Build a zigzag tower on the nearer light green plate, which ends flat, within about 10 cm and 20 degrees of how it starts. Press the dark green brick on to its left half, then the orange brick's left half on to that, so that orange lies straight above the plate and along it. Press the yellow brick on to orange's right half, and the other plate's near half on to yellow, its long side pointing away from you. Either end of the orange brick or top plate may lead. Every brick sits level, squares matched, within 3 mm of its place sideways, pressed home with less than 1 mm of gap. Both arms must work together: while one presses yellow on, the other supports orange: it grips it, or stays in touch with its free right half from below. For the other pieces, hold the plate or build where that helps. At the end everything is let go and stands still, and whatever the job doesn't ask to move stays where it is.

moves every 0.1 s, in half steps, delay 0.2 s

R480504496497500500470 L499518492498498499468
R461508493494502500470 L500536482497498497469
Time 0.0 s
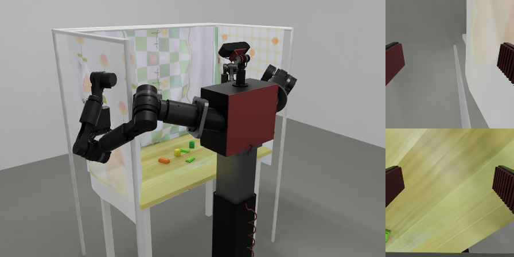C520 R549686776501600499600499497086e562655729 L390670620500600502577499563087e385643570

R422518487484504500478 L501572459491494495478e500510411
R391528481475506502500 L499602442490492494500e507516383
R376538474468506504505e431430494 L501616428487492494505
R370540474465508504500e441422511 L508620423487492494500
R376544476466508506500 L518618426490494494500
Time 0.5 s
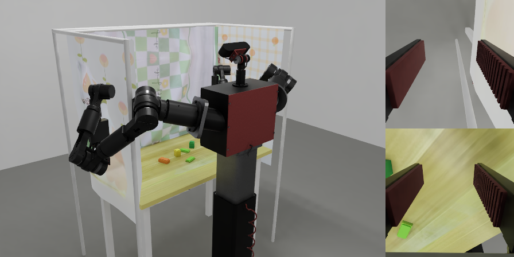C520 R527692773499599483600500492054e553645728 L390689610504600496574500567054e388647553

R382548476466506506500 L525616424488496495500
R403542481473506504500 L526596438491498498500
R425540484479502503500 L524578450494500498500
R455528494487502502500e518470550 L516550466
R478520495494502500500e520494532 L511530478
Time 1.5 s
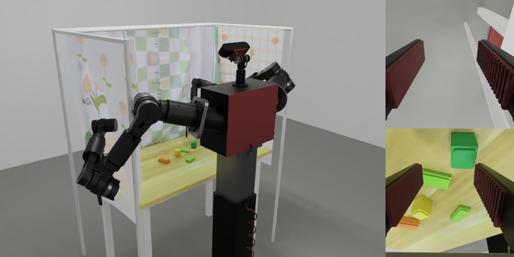C520 R495707767494590458599500485054e547625741 L397720592508599489573502569054e401654528

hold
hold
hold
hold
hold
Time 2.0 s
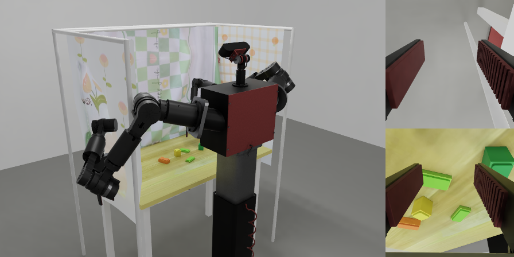C520 R495707768493590458599500485054e547627740 L397720592508599489573502569054e401654528

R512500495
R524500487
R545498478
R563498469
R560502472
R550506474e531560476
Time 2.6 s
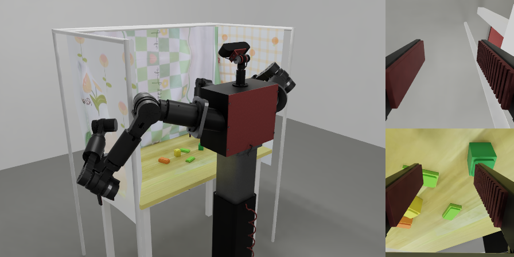C520 R503706765493590458599500485054e548634736 L397720592508599489573502569054e401654528

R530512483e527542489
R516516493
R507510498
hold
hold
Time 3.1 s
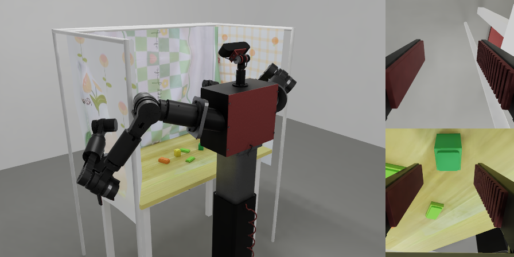C520 R512708760493590457599500484054e553645730 L397720592508599489573502569054e401654528

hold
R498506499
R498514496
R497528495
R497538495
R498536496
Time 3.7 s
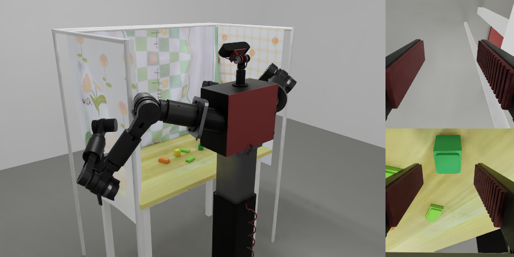C520 R511711760493590458599500484054e553646730 L397720592508599489573502569054e401654528

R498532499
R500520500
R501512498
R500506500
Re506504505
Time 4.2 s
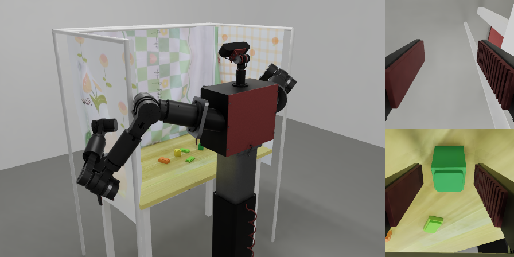C520 R511718759493590458599500484054e554648729 L397720592508599489573502569054e401654528

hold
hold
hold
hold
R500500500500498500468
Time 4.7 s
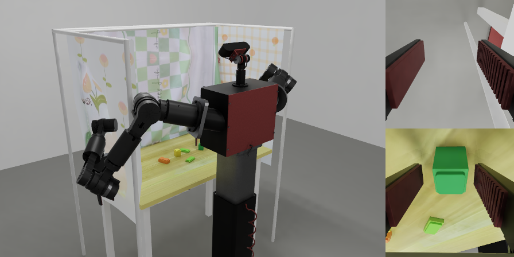C520 R511718759493590457599500484054e555648729 L397720592508599489573502569054e401654528

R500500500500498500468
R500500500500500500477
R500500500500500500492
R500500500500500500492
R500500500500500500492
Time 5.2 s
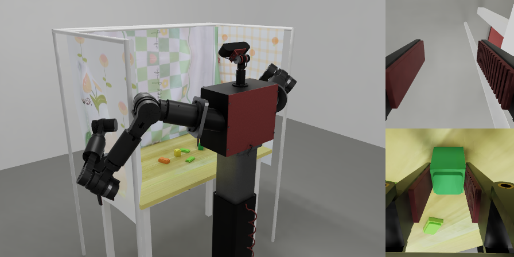C520 R511718759493590457599500485030e555648729 L397720592508599489573502569054e402654527

R498484496500494500490 L503518490
R496468492500490500490 L504536480
R484464457500466500490 L513570456500502503500
R468466423500444500490 L520596436502504504500
R461474410500436500490 L531604416507506501500
R461480410500434500490 L536602408512504502500
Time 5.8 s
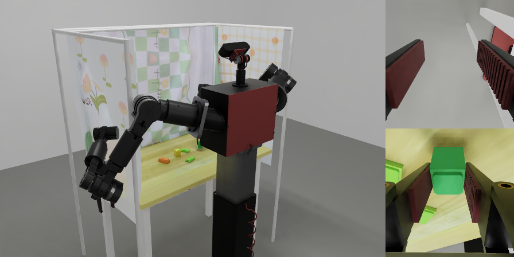C520 R508712751503590457600501509030e551644727 L398733585505599490574503567054e411652516

R462486408500434500490 L554596402513506503500
R462492408500432500490 L567588405513510503500
R463498411501434498490 L591572423513516506500
R464502412501436498490 L612558442512520508500
R470508425500446500490 L606536461512518505500
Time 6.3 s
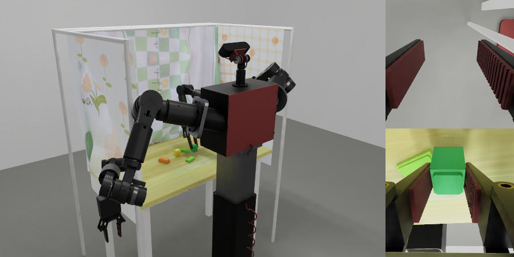C520 R499709729526590465579501561030e542637719 L410755567501600502580498559054e434643493

R474510438500458500490 L592518481512514502500
R484514460501478498490 L565508492508508499500
R490516478501494498490 L539504497506504500500
R496508489 L518502497
R501502496e503504505 L507500498
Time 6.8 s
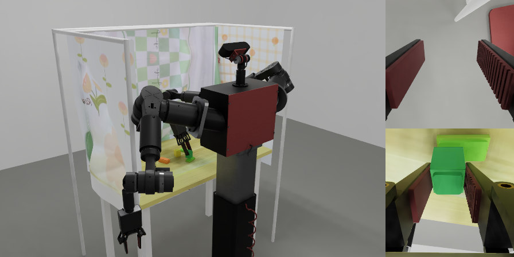C520 R492713713537590477552500586030e535626710 L431762561498599513588495547054e455632483

hold
hold
hold
hold
R500502506
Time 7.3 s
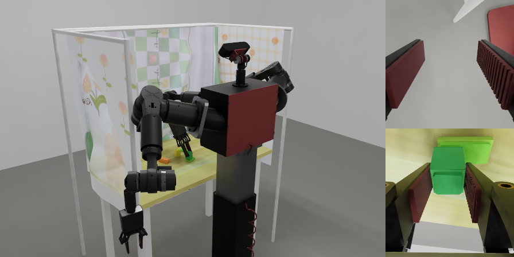C520 R492713713537590478551500586030e534624711 L432762561498599513588495547054e456631483

R501508511
R501506508
hold
hold
hold
hold
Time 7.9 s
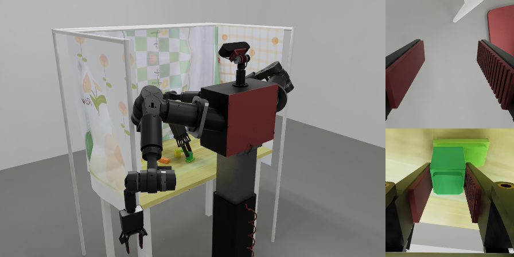C520 R493714714538590478552500586030e534623712 L432762561499599513588495547054e456631483

R500506497
R498512496
R500508497
Re503506500
hold
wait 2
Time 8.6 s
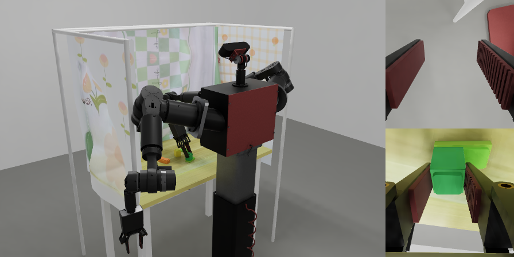C520 R492715714538590478551500586030e534623712 L432762561499599513588495547054e456631483

R500504500
R500510500
R499506502
hold
hold
hold
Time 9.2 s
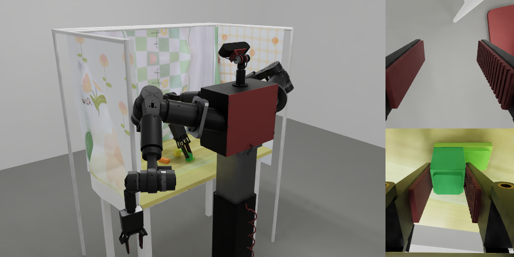C520 R492716714538590478551500586030e534622712 L432762561499599513588495547054e456631483

hold
R498490499
R498478499
R508480494499492502490
R517486489499486502490
R530498480500482500490
R538506474500476500490
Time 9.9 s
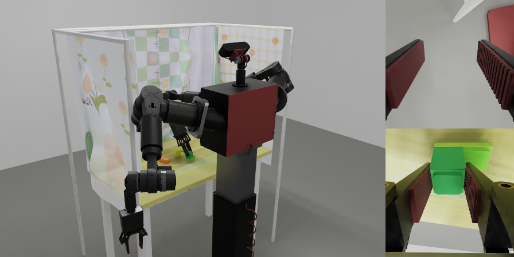C520 R494712713538590479547500588030e536627711 L432762561499599513588495547054e456631483

R527512481500482500490
R512516489501492498490e514518509
R504516495e509506518
R503516503
R502510501
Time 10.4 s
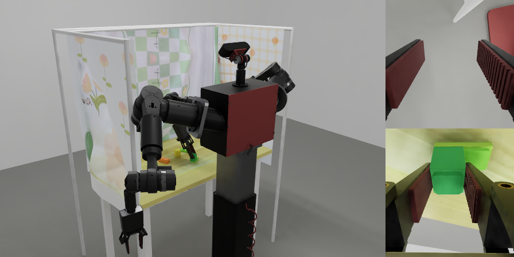C520 R499715709541590484536500593030e540636707 L432762561499599513588495547054e456631483

hold
hold
hold
R500498500500500500540 L520500504503504500500
R500498500500500500540 L539500509507506501500
R492486501500506503540 L576492530517512499500
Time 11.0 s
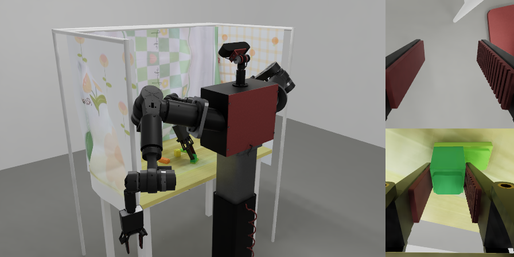C520 R499716709541590485535500593037e540636708 L434762561498599514589495546054e459629482

R486472501500512503525 L602484550524516499500
R470470501502534504512 L610474562528518498500
R453472503503556505505e496486523 L610466572531518495500e525462492
R442480503502564507500e498490524 L599456581532518496500e506472492
R438486505505564507500 L590450586532520496500
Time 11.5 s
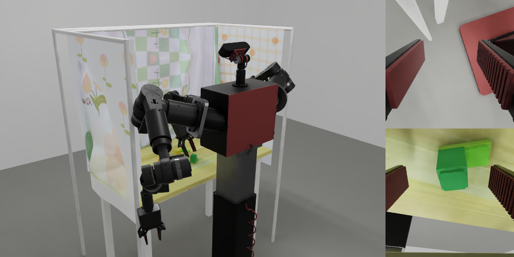C520 R494711709534591477558499581080e540636709 L458756577503593537594485530054e469623481

R436492504505564507500 L585444588532520496500
R438496502505564507500 L581438590532518496500
R438500502505566504500 L581430584534518494500
R438504502506566502500 L580424578536518494500
R438506502509564502500 L581418571536518494500
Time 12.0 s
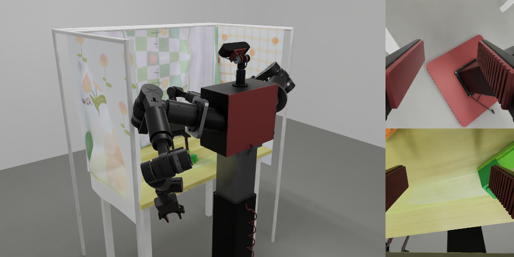C520 R477709710510594467595500530080e540636710 L480740600515578561597475507054e468619480

R438508502509564502500e509518486 L581412568535516493500
R441512502507564501500e508516491 L571414568534516494500
R445516503507560501500 L559412573534514497500
R453518503506550500500 L529432571528510500500
R462518499503538500500 L504452569523506501500
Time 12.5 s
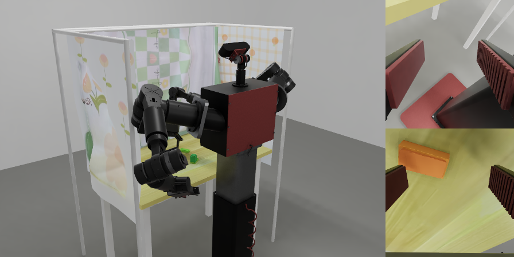C520 R462711711492596473596500473080e541639706 L498720616527556578595472487054e464621480

R474518499503520500500e502500513 L496470551514504502500
R484520500500506500500e505500525 L497482531509502502500
R495512503 L498492514
L500498506
hold
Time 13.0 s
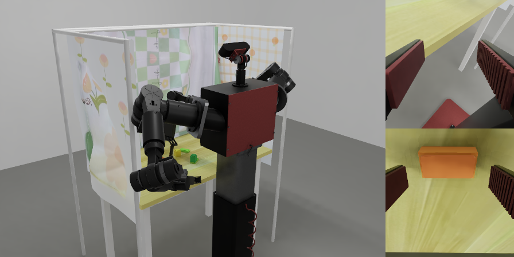C520 R455717711487597477587500451080e541640705 L500710629531544585595477478054e461629483

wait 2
R501508498
R501516496
R502526494
R502532494e511512515
R501524496e510510522
R502514501
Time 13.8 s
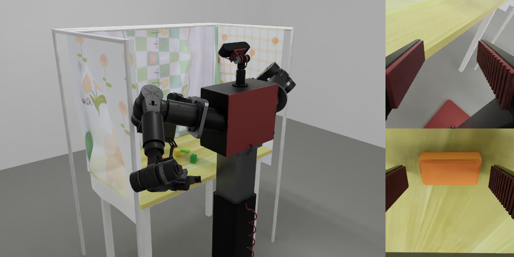C520 R454721710486596477587501451080e542640705 L499710630531544585595477478054e460629483

R500506503
hold
hold
hold
hold
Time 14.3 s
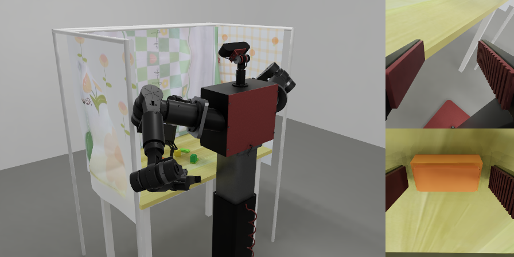C520 R454723711487597478587501451080e543641707 L499710630531544585595477478054e460629483

R500500500500502500473
R500500500500502500473
R501502498500500500480
R500500500500500500494
R500500500500500500494
R500500500500500500494
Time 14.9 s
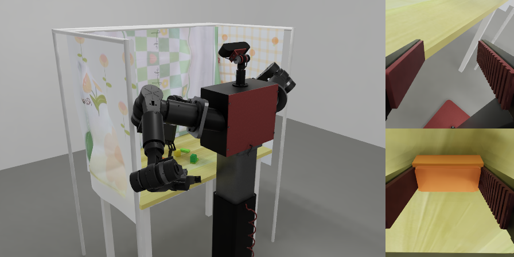C520 R454722711486597478587501450059e543641708 L499710630531544585595477478054e460630483

R503484500500494500504 L498500512503500500500
R506470500500488500500 L498500524504502501500
R528460500500466500500 L494498550510504503500
R550454503500444500500 L492496572515504504500
R559458505501438498500e508490543 L490494583515504504500
R557462507500434500500e508490543 L490492589515504504500
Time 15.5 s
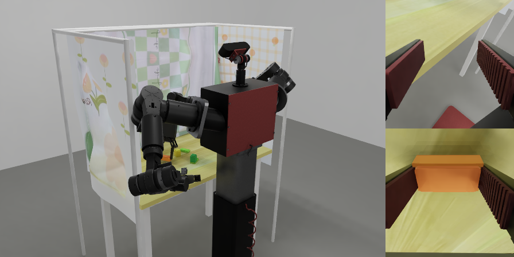C520 R459717710491597475595501469059e543640710 L499710637532540586594480474054e458637487

R562468508500432500500 L490492589516504506500
R563470506501436498500 L490492589516504506500
R564474505501434498500 L490492589513504506500
R564476505500434500500 L490490589513504506500
R566480506500434500500 L492490587510504506500
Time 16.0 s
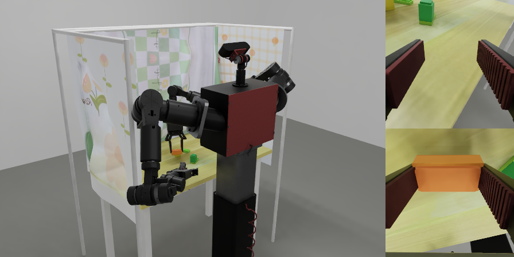C520 R477707711509597476592500538059e545639719 L497708661534529590594489468054e453656503

R566482506502434501500 L492490587510502506500
R566490506503436500500 L490488586510502506500
R566496506501436498500 L493488583510504506500
R556506505501448498500 L493490570508504506500
R546516505501460498500 L493490557506502505500
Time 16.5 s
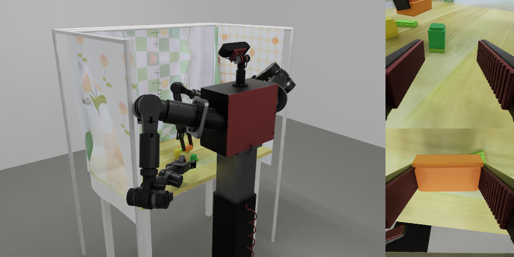C520 R494703712521597486552501586059e549641724 L494707683535522591594497465054e448668520

R530522502500478500500 L496494536
R514522502500494500500 L498496521
R507514501 L498498512
R503504500 L499498504
hold
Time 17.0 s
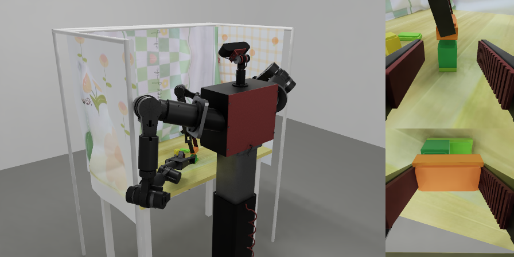C520 R501707713524597491535500594059e554645727 L493705692535520591593500464054e446672529

hold
R499504502
R499510502
R499508502
hold
hold
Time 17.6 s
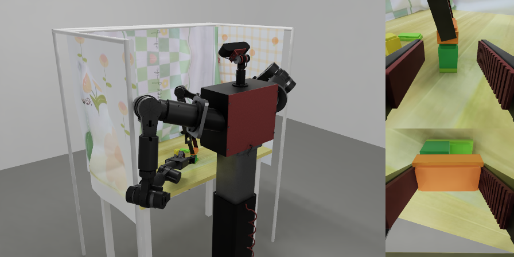C520 R501708713524597491535500594059e554645727 L493705692535521591593500464054e446672530

hold
R500506500
R502512501
R503508500
hold
hold
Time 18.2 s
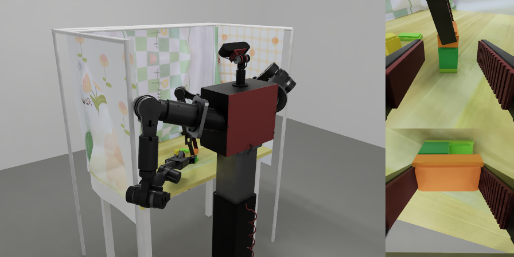C520 R501710713524597491535501594059e555646727 L493705692535521591593500464054e446672530

hold
R500504500
R500508500
R500506500
hold
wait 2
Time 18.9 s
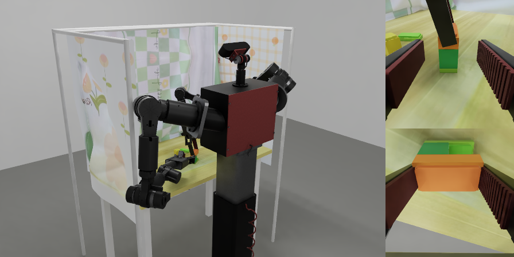C520 R501710713524597491535501594060e555646727 L493705692535521591593500464054e446672530

R500500500500500500519
R500498500500500500519
R496486505500504500514
R491472508502508501500
R467462524502524504500
R445458540503540505500
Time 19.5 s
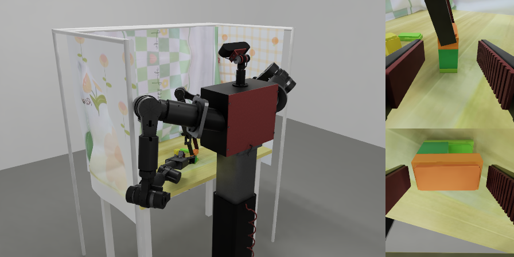C520 R501709713524597490537500593076e553644727 L493705692535521591593500464054e446672530

R432470553503548505500
R425484557503550505500
R427498556503550505500 L502502507
R429508553503548505500 L504502514
R443516543505538504500 L508506525500498500500
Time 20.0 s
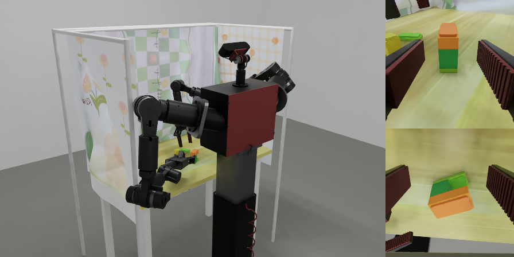C520 R486703724515598486569500572076e548637728 L494705692535521591593500464054e446672530

R453520534503530503500 L510508535500496500500
R472520521502516501500 L511506533
R489518507 L510504529
R496508502 L504504519
L502502513
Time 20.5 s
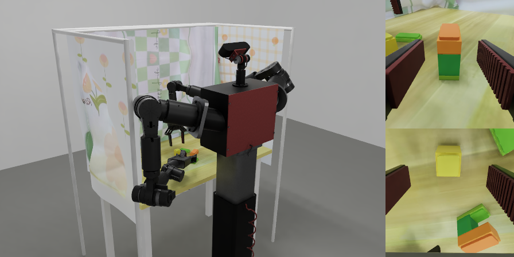C520 R473708734508599485586500550076e543629728 L496707699534521592594499466054e450675536

L500500506
hold
Le510500498
Le510500498
hold
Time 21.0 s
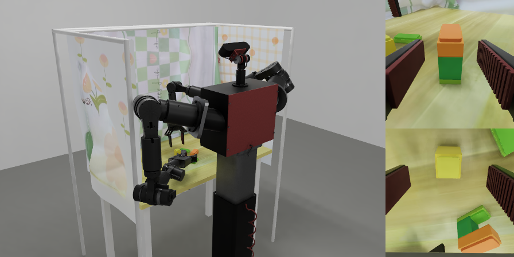C520 R473709734508599485586500550076e542628728 L496708701534521592594502465054e451675538

hold
hold
hold
hold
hold
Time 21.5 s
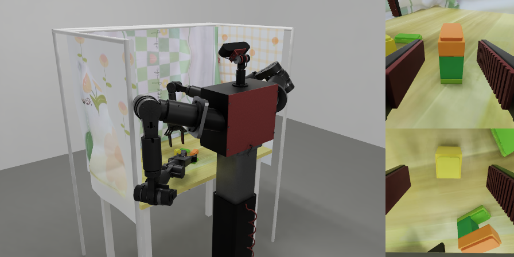C520 R473709734508599485586500550076e542628728 L496708701534521592594500466054e451675538

hold
hold
hold
R501506498500502500475 L503502505
R501514498500502500475 L505502512
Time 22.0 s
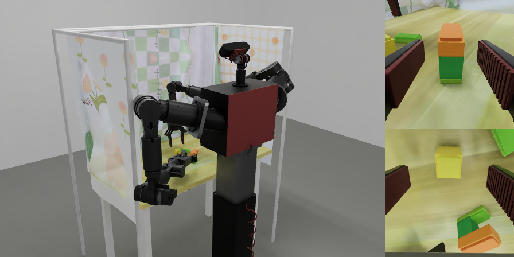C520 R473709734508599485586500550076e543629728 L496708701534521592594500466054e452675539

R503528497500502500483 L511504525
R504536498 L513506534
R504534498 L513504534
R501530498 L510504529
R501522498 L507502519
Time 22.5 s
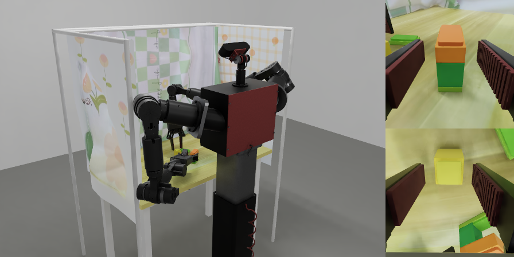C520 R473715734508599485587501549050e543631727 L498709707534521592594500466054e454676543

R501512498 L504500511
R500506500 L500500506
hold
hold
hold
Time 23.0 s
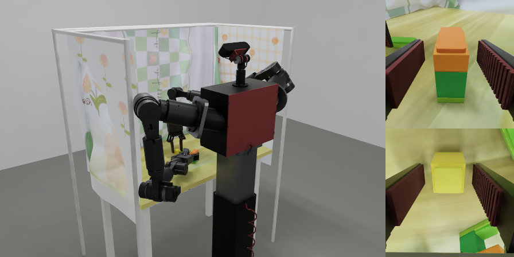C520 R474718734508599485587501549050e543631726 L499709710534521592594500466054e455677547

hold
R500500500500502500471 L500500500500498500465
R500500500500502500471 L502500501500500500465
R500498500500500500480 L503500500500500500475
L501500498500500500491
R500500500500500500492 L500500500500500500492
